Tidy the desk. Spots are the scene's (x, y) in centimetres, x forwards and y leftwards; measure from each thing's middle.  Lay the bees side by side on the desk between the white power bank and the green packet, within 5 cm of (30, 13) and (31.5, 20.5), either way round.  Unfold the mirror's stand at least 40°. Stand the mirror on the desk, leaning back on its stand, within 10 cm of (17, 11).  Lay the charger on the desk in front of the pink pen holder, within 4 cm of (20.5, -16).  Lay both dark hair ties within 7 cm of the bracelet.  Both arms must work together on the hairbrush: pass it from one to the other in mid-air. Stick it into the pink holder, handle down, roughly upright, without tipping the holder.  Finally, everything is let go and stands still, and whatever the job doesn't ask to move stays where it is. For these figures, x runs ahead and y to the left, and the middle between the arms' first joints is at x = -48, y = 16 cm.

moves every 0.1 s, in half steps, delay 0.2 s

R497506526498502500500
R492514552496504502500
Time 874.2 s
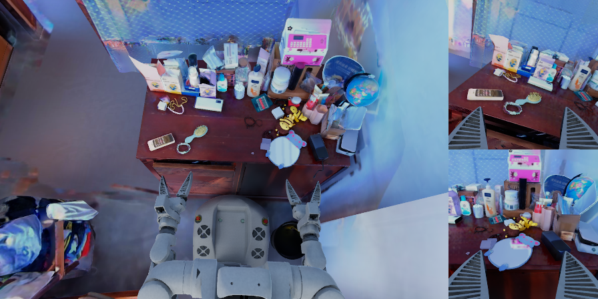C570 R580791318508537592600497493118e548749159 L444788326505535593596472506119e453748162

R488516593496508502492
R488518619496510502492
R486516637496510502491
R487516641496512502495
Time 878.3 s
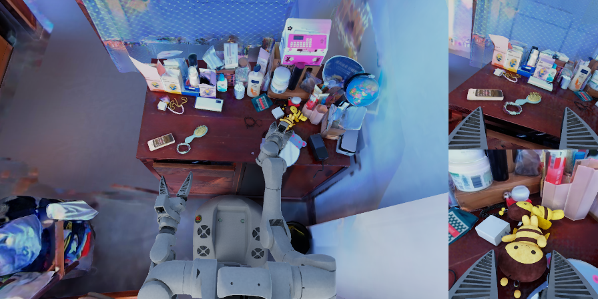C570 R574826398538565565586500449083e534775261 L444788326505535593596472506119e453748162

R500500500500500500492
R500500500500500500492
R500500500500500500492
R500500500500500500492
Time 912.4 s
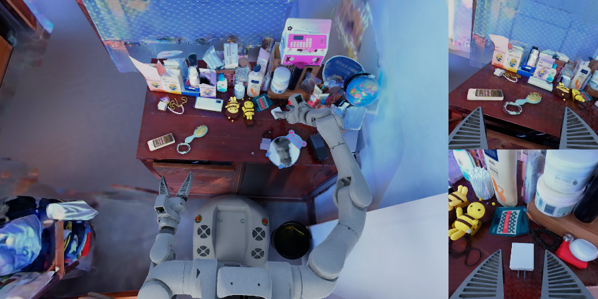C570 R570814416472580553588499547062e600744291 L444788326505535593596472506119e453748162

hold
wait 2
R494524506500504500500
R487548515500508500500
R483562515500506502500
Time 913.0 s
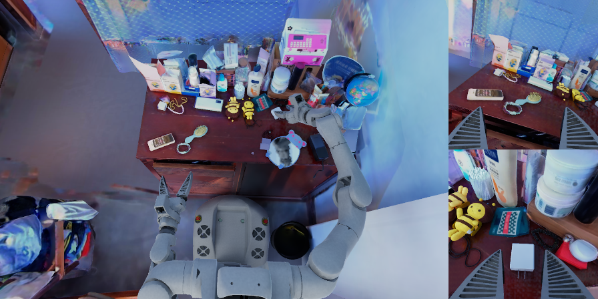C570 R570814417472580554588499547062e599744291 L444788326505535593596472506119e453748162

R483560515
R488548511
R488534507
R492518502
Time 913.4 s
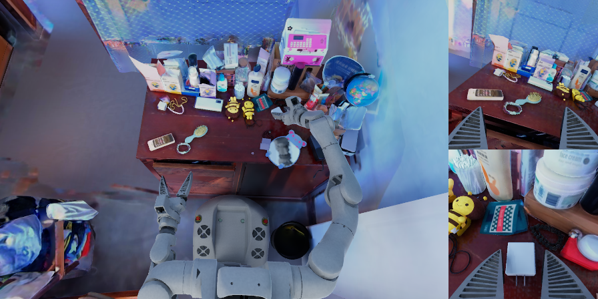C570 R568825420474580554590499544062e593747293 L444788326505535593596472506119e453748162

R494508500
R496504498
R496502498
R498502500
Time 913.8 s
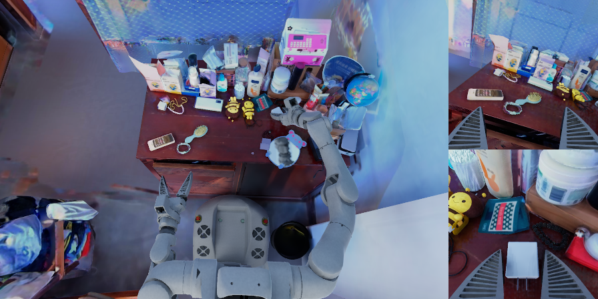C570 R568828421474580554590499544062e591748293 L444788326505535593596472506119e453748162

R500504500
hold
R496500500500500500495
R498502500500500500495
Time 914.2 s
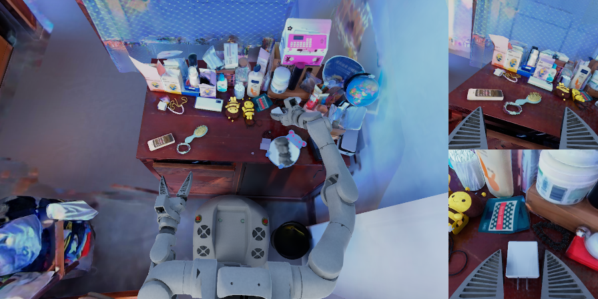C570 R568828420474580554590500544062e591748293 L444788326505535593596472506119e453748162

R498502500500500500492
R500502500500500500492
R500500500500500500492
R500500500500500500492
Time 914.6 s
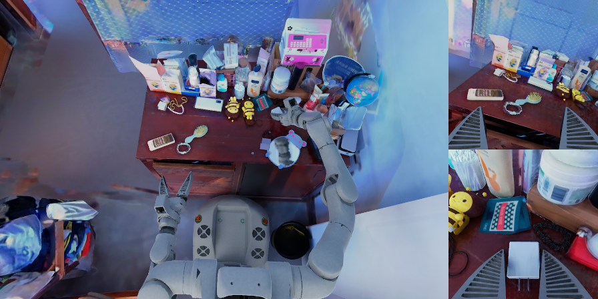C570 R567828420474580554590500544053e591748293 L444788326505535593596472506119e453748162

R500500500500500500495
R500500500500500500495
R506458490500500500506
R511414479
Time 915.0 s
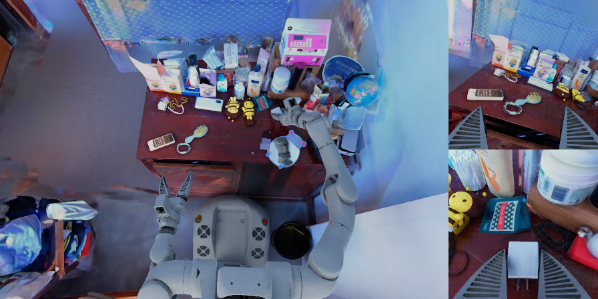C570 R567828420474580554590500544050e591748293 L444788326505535593596472506119e453748162

R516432489
R512476497
R504498500
hold
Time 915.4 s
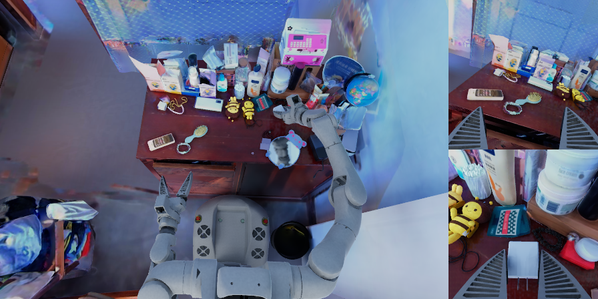C570 R568818418474580554590500544050e597745292 L444788326505535593596472506119e453748162

hold
R521498485502510502500
R543500472502520502500
R575520440498534498500
R591526424496542498500
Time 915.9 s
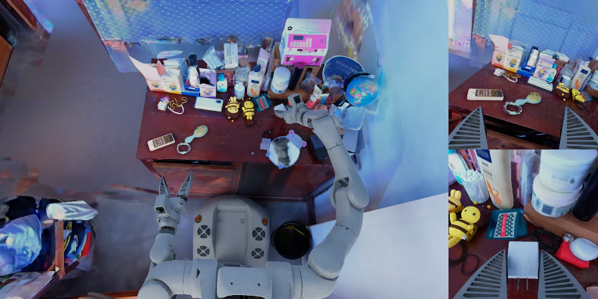C570 R571815417476579557592500540050e599747289 L444788326505535593596472506119e453748162

R598538409494546498500
R600542407494548498500
R569564433494532498500
R538580462496518500500
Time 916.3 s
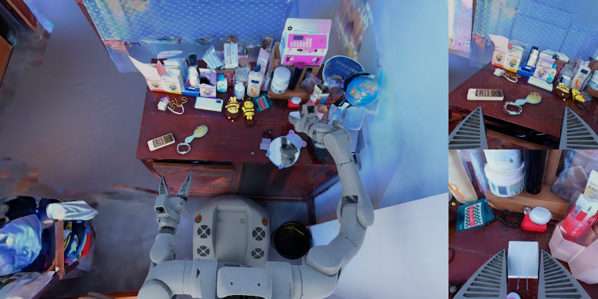C570 R590815405495578562600500508050e605756278 L444788326505535593596472506119e453748162

R516556489500510502500
R510538500
R500520502500502500514
R498508500500500500508
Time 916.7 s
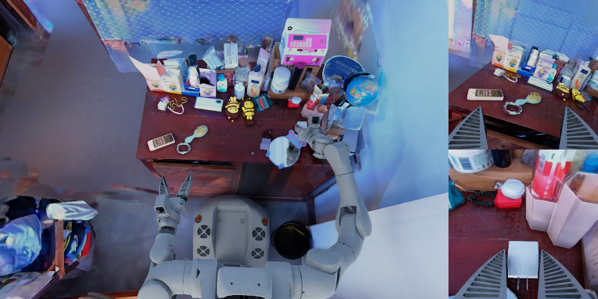C570 R598826399503579561600499495050e605763270 L444788326505535593596472506119e453748162

Re506494500
hold
R502494504
R500494504
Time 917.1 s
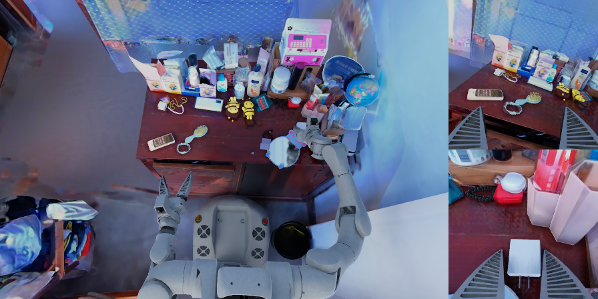C570 R597829398503580560600499496059e605764270 L444788326505535593596472506119e453748162

R500496504
R500496504
R500498502
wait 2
R500472494
R499446488
R471440475500504500495
R436448465500506500495
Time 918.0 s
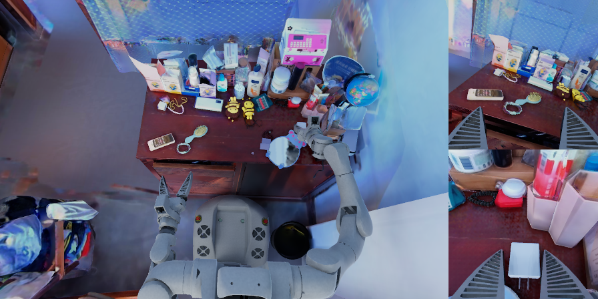C570 R597824398503579561600500495059e605763270 L444788326505535593596472506119e453748162

R390482465500506500492
R368510470500508500492e536472496
R355520473502510504492e622340532
R451494490504516500492e618338537
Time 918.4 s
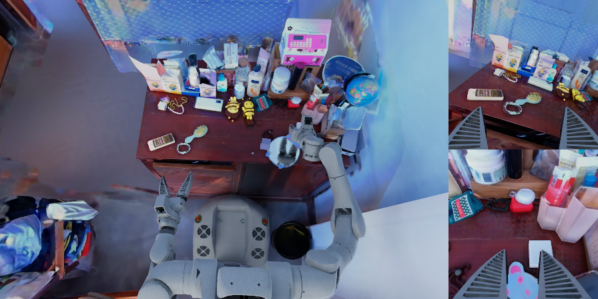C570 R582817392506579560600499492048e602765271 L444788326505535593596472506119e453748162

R453494480504526500492e590288576
R445500475504530498492e541272606
R431496473506534498492e488256637
R457492478508534496492e464280628
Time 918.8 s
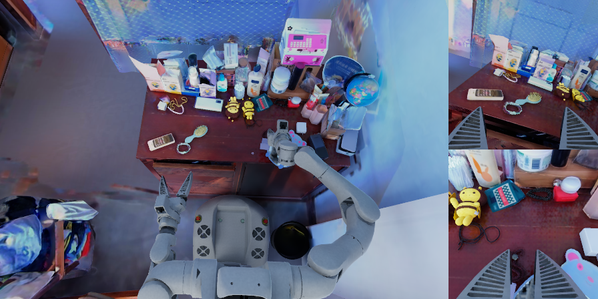C570 R558820389503580560600501494035e610750277 L444788326505535593596472506119e453748162

R489484488510534490492e449304614
R532472508511530485493e458344582
R547456528513520487500e472392551
R514446537514506495500e487448521
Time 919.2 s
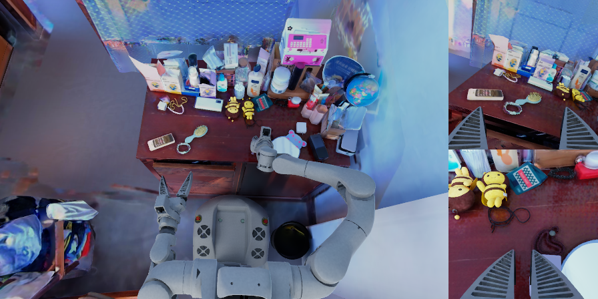C570 R543826382507582557599502485022e608731290 L444788326505535593596472506119e453748162

R495478514
R496496500
hold
hold
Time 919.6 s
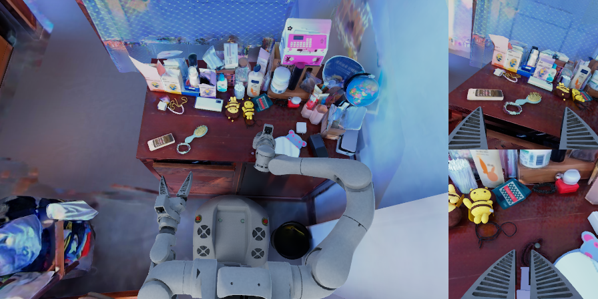C570 R547820386514578561598499479021e605720296 L444788326505535593596472506119e453748162

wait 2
R500516508
R501528514
R502534510
R500528506e481486515
R500524506e479476517
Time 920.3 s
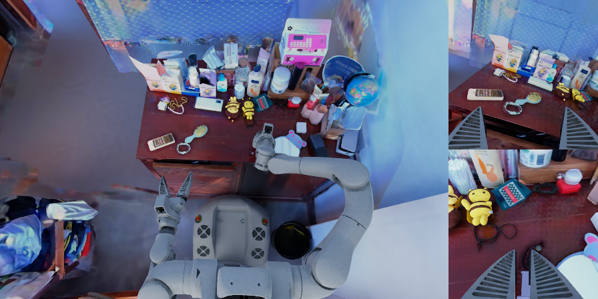C570 R548822388514577562598500479021e604720296 L444788326505535593596472506119e453748162

R493500518
R495502512
R498510506
R500514504e483482513
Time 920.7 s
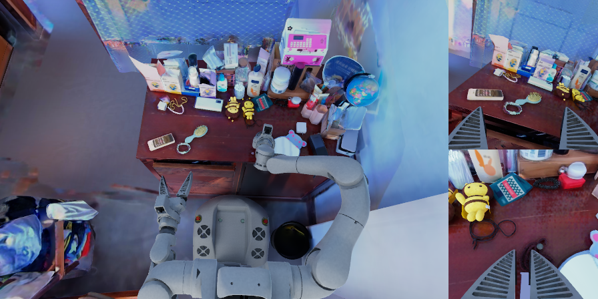C570 R548826389514578562598499479021e601718298 L444788326505535593596472506119e453748162

R500516500e479476515
R500500500500500500500
R500500500500500500500
R496494502
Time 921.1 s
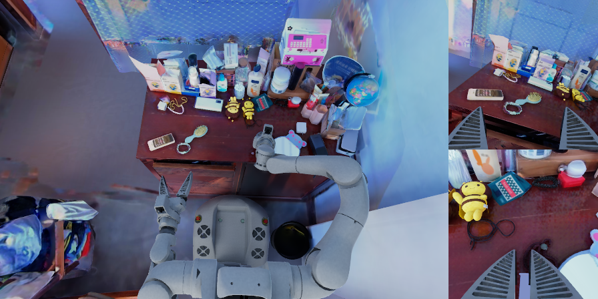C570 R549828389514578561598499478021e600718299 L444788326505535593596472506119e453748162

R496494502
R498496502
R498496502
hold
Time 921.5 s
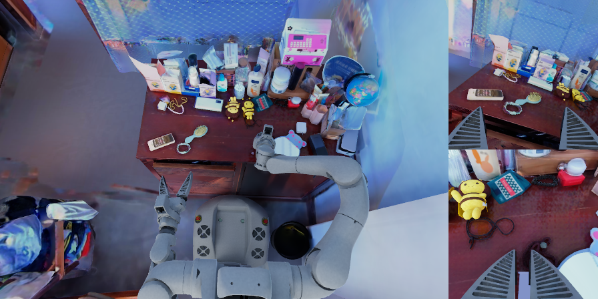C570 R549828389514578561598500478021e600718299 L444788326505535593596472506119e453748162

hold
R504500502
R508502504
R506508502
R502512502e486482509
R500512500e486482511
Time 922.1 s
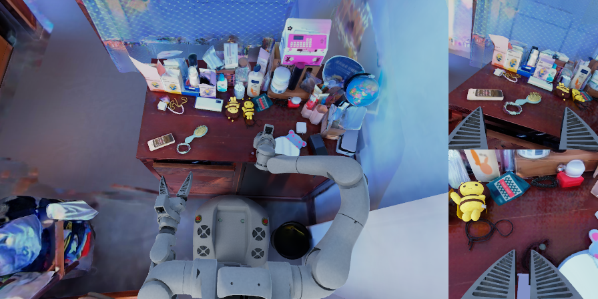C570 R549828389514578561598500478021e601718299 L444788326505535593596472506119e453748162

R496498506
R500500500
R500500500
hold
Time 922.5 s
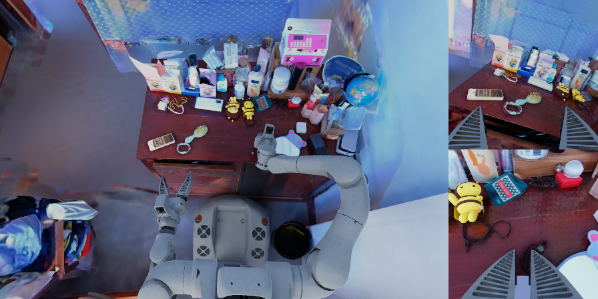C570 R550828389514578561598499478020e601717299 L444788326505535593596472506119e453748162

hold
hold
hold
hold
hold
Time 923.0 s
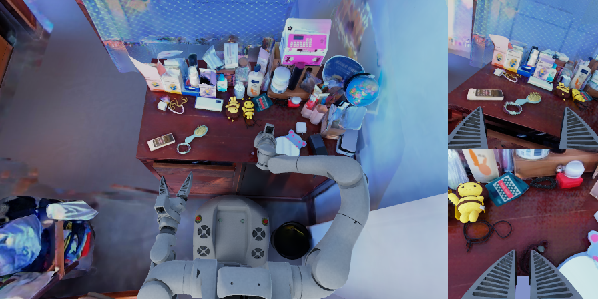C570 R550828390514578561598499478020e601717299 L444788326505535593596472506119e453748162

R500504498
R500506498
R500504500
R500504498e490492506
R500504498e492490506
R496494504
R498496502
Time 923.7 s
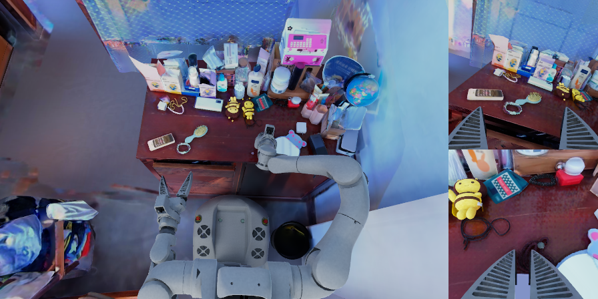C570 R551829389514578561598499479020e600717299 L444788326505535593596472506119e453748162

hold
hold
R500500500502502500495
R500500500502502500495
R500500498500502500495
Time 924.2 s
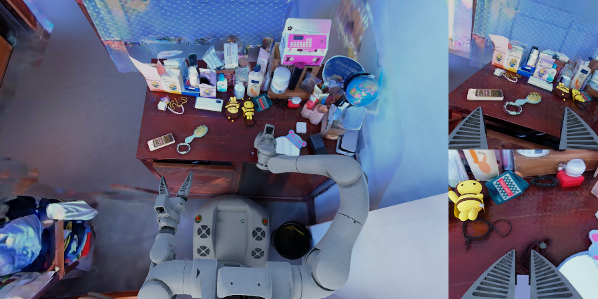C570 R550829390514578561598499479019e600716299 L444788326505535593596472506119e453748162

R502502498500500500495
R502502498500500500495
R502502498500500500495
R500502500500500500495
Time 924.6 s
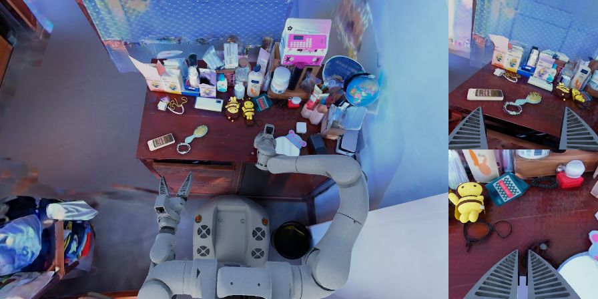C570 R550828390514577562598500478011e600716299 L444788326505535593596472506119e453748162

R500502500500500500495
hold
hold
hold
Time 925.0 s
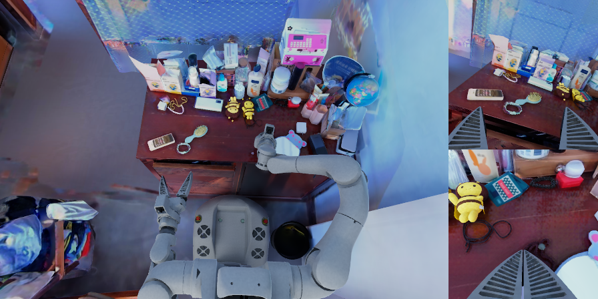C570 R550828390514577562598500478000e600716299 L444788326505535593596472506119e453748162

R500502498500500500508
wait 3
R500500500
R500498504
R500498504500500500520
R500500502500500500520e492488506
R498500498498500500513e492488506
R496496500
hold
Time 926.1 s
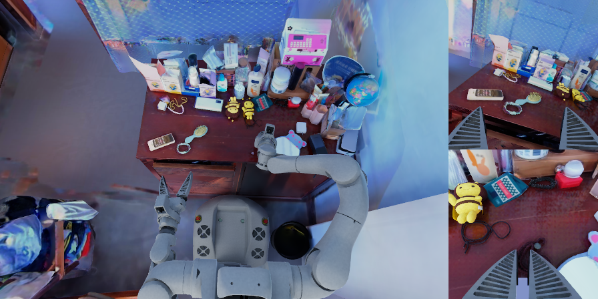C570 R551828390514577562597500478017e599715300 L444788326505535593596472506119e453748162

hold
hold
hold
hold
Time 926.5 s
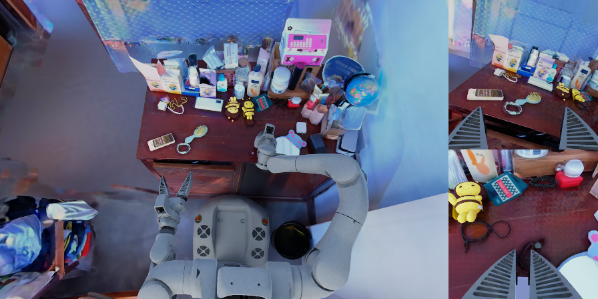C570 R551829390514578561597500478018e599715300 L444788326505535593596472506119e453748162

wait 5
R498498502
R498496502
R494500504
R492504504e478484511
R496504502e479478513
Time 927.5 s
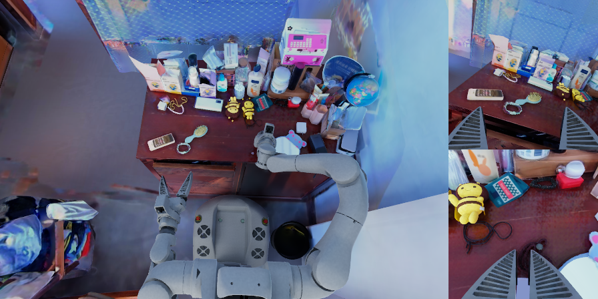C570 R550828391514578561597500478019e598714300 L444788326505535593596472506119e453748162

R496496508
R500502506
R504506500
R506506498e494496502
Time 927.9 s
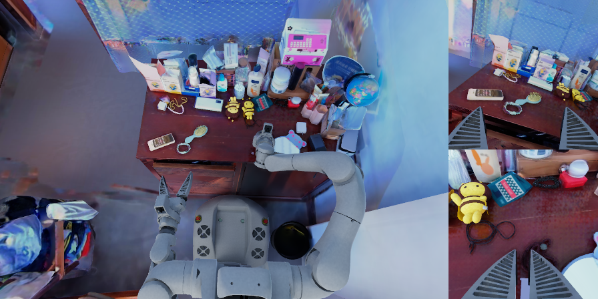C570 R548828391514578561598500478019e596712302 L444788326505535593596472506119e453748162

R504506498e494496502
hold
hold
hold
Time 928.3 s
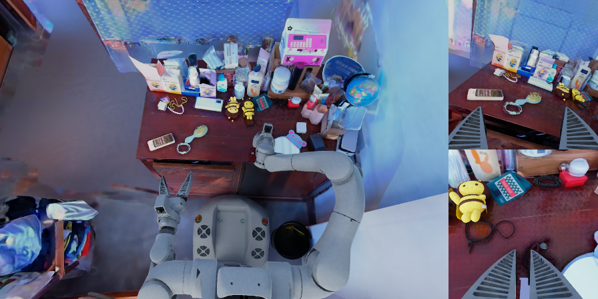C570 R549829391514578561598500478019e595711302 L444788326505535593596472506119e453748162

hold
hold
hold
hold
hold
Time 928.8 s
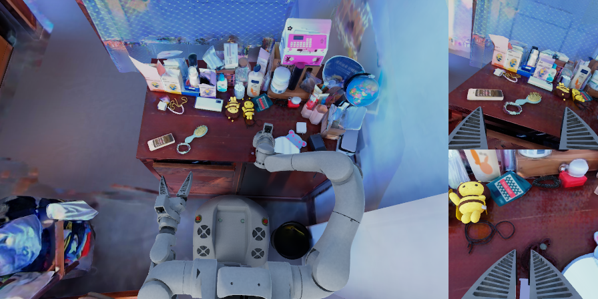C570 R549829391514578561598500478019e595711302 L444788326505535593596472506119e453748162

R502502500
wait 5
R500502498
R500502498
R500502498500500500495
R500502498500500500495
R500504498500500500495
R500504498500500500495e494494502
R500504496500500500495e494494502
R498500498500498500495
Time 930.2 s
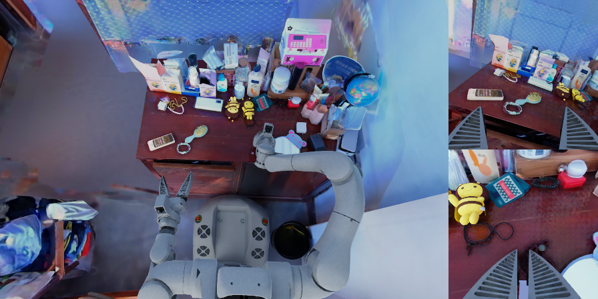C570 R549829391514577562597500477012e595711302 L444788326505535593596472506119e453748162

R498502498498498500495
R498502498498500500495
R498502496500500500508
R498502496
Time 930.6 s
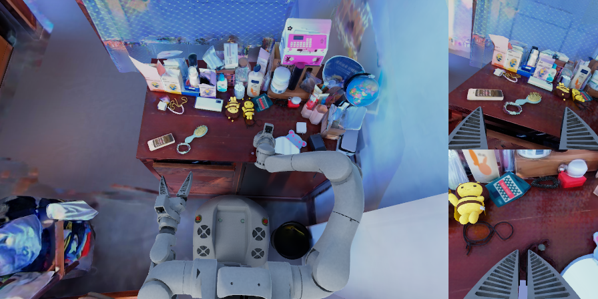C570 R550829391514577562597500478011e594711302 L444788326505535593596472506119e453748162

R498500496
hold
hold
hold
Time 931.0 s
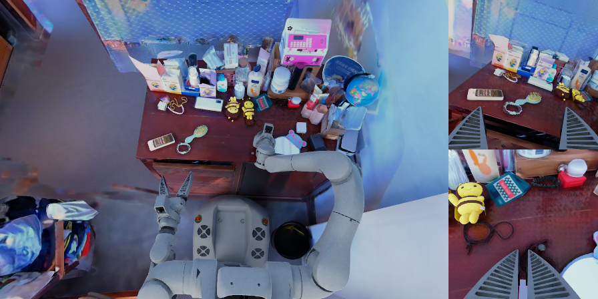C570 R549829391514577562597500478011e594710302 L444788326505535593596472506119e453748162

R500482504
R500464510
R501452516
R501448516
R500468510
R500486504e494484502
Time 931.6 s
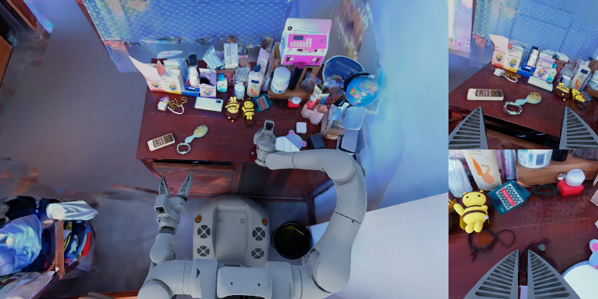C570 R549823393514577562598500478011e595707302 L444788326505535593596472506119e453748162

Re492490502
R496496502
R496498502
hold
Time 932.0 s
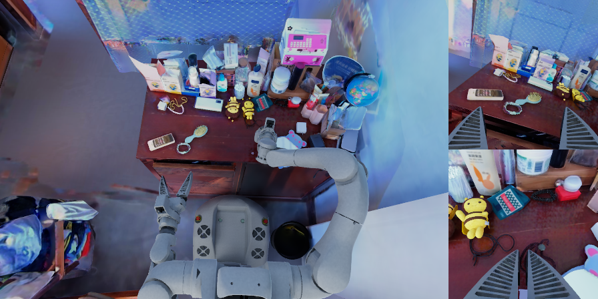C570 R550820394514577562597500478011e595704302 L444788326505535593596472506119e453748162

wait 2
R509500522
R522500541500502500500
R541506564498504498500
R548510582498504500500
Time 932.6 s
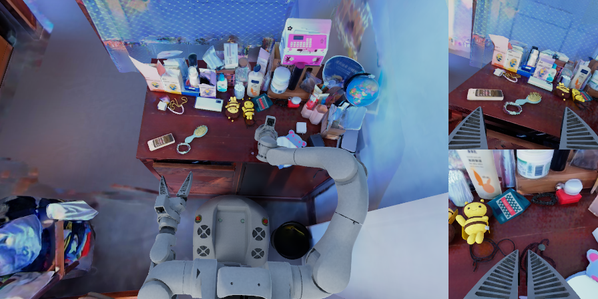C570 R551819397514577562597500477011e594704302 L444788326505535593596472506119e453748162

R554512594498506500500
R556514593498506500500
R539532570e472572507
R524550547e468580503
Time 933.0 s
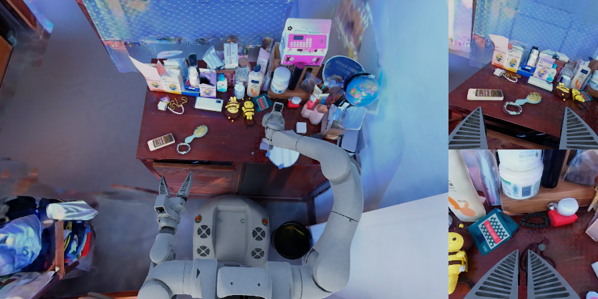C570 R562820416517577562596500473011e592710304 L444788326505535593596472506119e453748162

R517560513
R502546500
R494524496498500500514
R494512494498500500510
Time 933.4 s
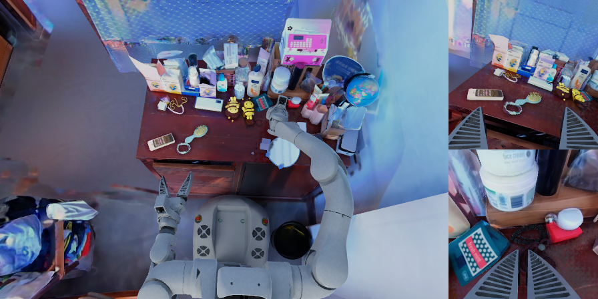C570 R568826425518577561596500472011e587721304 L444788326505535593596472506119e453748162

R496506496498500500505
R498506496
R498506494
R498506492
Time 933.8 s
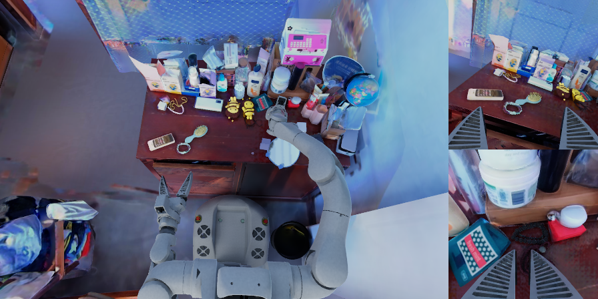C570 R567828425518577561596500472020e586722305 L444788326505535593596472506119e453748162

R498506494
R500504496
R500504496
R498506494
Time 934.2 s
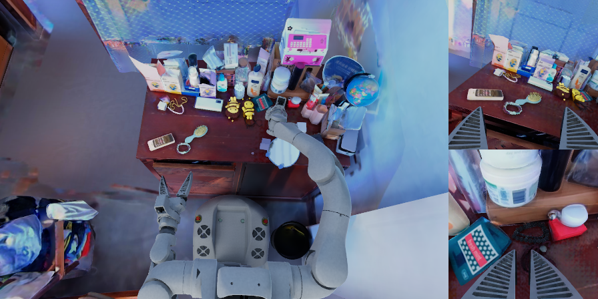C570 R567828425518577561596500472020e586722305 L444788326505535593596472506119e453748162

R498506494
R500506494
R500506494
R500504496
R500504496
R500504496
R500504496
R500504496
R500504496
R500504496
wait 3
R498480492
R497458486
R485440471510490500500
R472440451516478499500
R459468426522468499500
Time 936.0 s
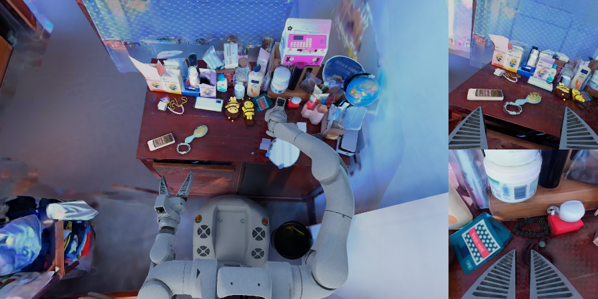C570 R565825421517578561597499474020e589718304 L444788326505535593596472506119e453748162

R448488416530460501500e588496448
R444504415526460503500e576518450
R462514418520470503500
R473510443514478501500
